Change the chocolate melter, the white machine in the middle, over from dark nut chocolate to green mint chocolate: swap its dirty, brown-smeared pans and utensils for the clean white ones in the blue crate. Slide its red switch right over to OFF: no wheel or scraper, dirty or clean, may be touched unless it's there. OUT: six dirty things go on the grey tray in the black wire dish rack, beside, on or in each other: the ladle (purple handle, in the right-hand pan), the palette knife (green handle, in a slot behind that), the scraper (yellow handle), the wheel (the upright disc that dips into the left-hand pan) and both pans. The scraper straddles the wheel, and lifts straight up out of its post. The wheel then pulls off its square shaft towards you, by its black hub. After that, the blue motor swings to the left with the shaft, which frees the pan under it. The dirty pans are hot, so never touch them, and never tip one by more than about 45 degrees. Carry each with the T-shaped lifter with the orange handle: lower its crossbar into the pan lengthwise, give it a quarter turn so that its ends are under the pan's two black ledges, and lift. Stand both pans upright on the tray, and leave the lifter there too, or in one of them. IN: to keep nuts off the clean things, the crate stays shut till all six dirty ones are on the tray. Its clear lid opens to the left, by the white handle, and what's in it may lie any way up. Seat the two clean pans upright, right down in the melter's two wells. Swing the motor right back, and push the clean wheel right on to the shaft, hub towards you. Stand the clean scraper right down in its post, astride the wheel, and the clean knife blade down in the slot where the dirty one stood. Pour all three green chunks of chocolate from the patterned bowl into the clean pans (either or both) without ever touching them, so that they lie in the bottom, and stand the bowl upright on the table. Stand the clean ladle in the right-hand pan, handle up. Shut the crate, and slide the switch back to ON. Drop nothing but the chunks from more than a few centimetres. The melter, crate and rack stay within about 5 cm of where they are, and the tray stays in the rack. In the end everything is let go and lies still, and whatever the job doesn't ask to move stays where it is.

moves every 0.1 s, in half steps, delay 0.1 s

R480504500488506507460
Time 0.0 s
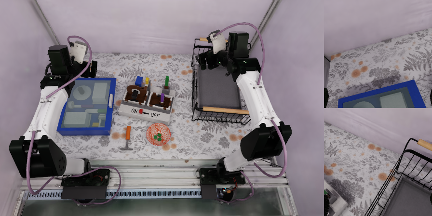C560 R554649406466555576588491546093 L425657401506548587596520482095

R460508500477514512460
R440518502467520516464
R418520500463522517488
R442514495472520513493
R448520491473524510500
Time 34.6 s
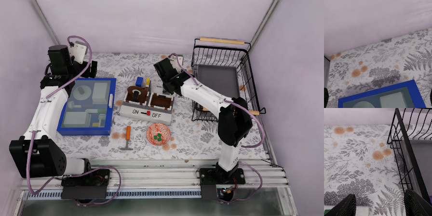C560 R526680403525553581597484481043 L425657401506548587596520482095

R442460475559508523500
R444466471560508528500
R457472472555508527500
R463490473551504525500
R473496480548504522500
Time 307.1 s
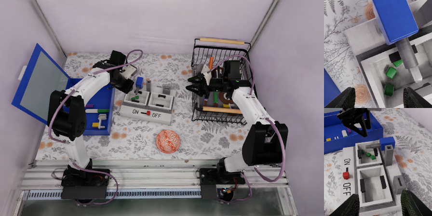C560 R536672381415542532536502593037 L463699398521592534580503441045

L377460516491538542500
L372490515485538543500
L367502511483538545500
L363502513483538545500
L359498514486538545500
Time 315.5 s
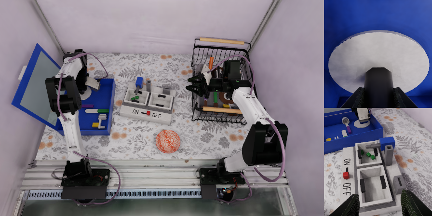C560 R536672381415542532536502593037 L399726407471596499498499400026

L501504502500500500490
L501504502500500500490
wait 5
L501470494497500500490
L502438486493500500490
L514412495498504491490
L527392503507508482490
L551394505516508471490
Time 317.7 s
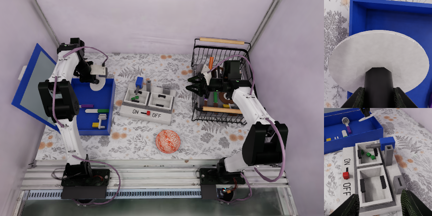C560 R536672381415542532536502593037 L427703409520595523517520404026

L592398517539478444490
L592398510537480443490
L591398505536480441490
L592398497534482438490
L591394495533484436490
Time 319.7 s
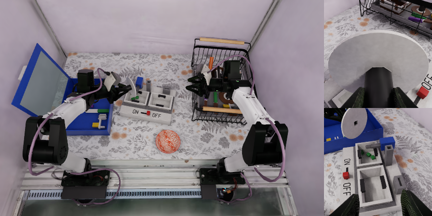C560 R536672381415542532536502593037 L468687384581538545551494414026

L517452475523506488490
L515452477523506488490
L513454478525506489490
L512456476523506491490
L513456478523508491490
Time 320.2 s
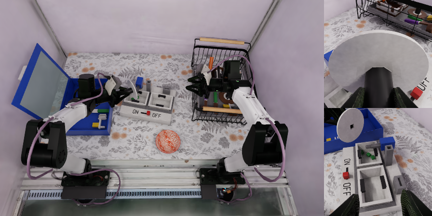C560 R536672381415542532536502593037 L469689381582535546551493414026

L513450483521508492490
L511450487521506492490
L509450488521506492490
L509450488521506492490
L509450488520506493490
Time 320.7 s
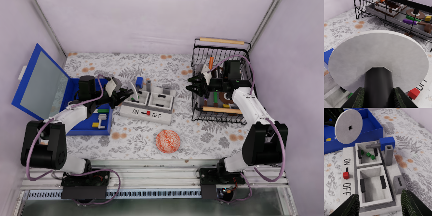C560 R536672381415542532536502593037 L470688380582534546551494414026

L508452487520506493490
L507456490518506494490
L505468494515504497490
L503488500508502497490
hold
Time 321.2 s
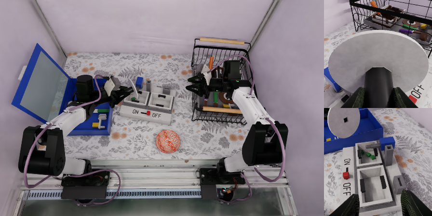C560 R536672381415542532536502593037 L471681378584527546548501412026

L498506501
L500506503
L500508503
L500508503
L498508501
L498508501
L498508501
L500506503
L500506503
L498504504
L498504504
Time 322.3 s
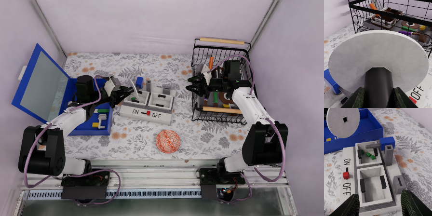C560 R536672381415542532536502593037 L471682378585527546548500412026

hold
hold
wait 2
L501510514498484507490
L503522528495468514490
L508526531493460515490
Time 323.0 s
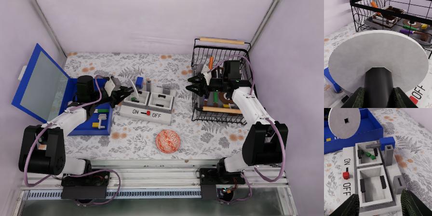C560 R536672381415542532536502593037 L471683380582529549551500414026

L510528530493456515490
L501522529495452511490
L497512530500450510490
L493504528503448508490
L490494527506448505490
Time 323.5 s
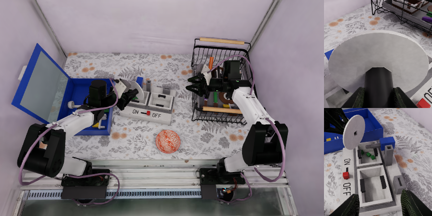C560 R536672381415542532536502593037 L476692382566541563569500427026

L486486525510448503490
L482482523513448501490
L480476520516448498490
L480474517516446495490
L478468514520448493490
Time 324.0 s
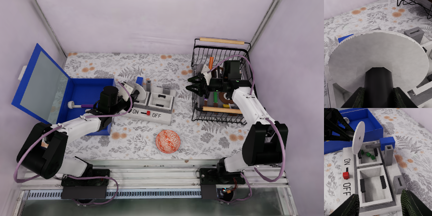C560 R536672381415542532536502593037 L476695382546545576584505446026

L477464512523448491490
L474466509523448488490
L473468507525448487490
L480474507523456483490
L484484509521462482490
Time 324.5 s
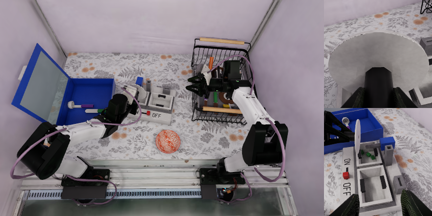C560 R536672381415542532536502593037 L477695381529537588594507467026

L482502516518470484490
L481514521515476487490
L483522520513482491490
L489524518511488492490
L492504513513490491490
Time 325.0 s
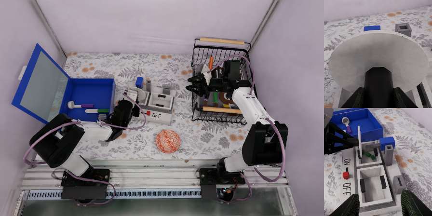C560 R536672381415542532536502593037 L475703382520535591597506476026

L493502510513492491490
L493498510513492491490
L493494510513494491490
L493500508510494493490
L492496506511494495490
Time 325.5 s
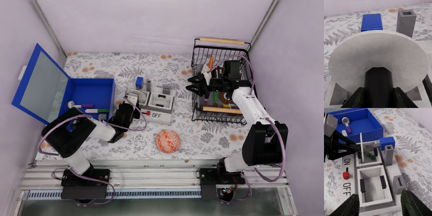C560 R536672381415542532536502593037 L476709383520534592597505477026

L493496508509494496490
L492498506508494497490
L492498506508494497490
L489494505506494495490
L492488509508494497490
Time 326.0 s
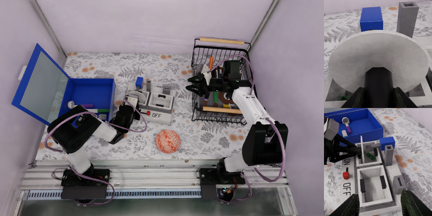C560 R536672381415542532536502593037 L475711383520533592597505477026

L492482513506494495490
L495482514506494495490
L495482514506494495490
L495482514506494495490
L495480514506494495490
L495480514506494495490
L495480514506496495490
L497480512508496497490
L498482511508496497490
L502484506506498498490
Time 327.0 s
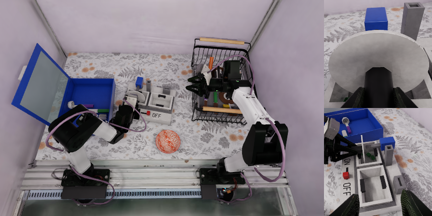C560 R536672381415542532536502593037 L474710384518531593598504479026

L502492503
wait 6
L500502500
hold
hold
L502502506
L503502510500500500490
L503502510
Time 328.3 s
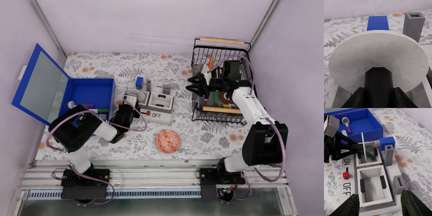C560 R536672381415542532536502593037 L475709385518530594598504480026

L500500507
L498498504
L498496504
L498496504
L498496504
L498498504
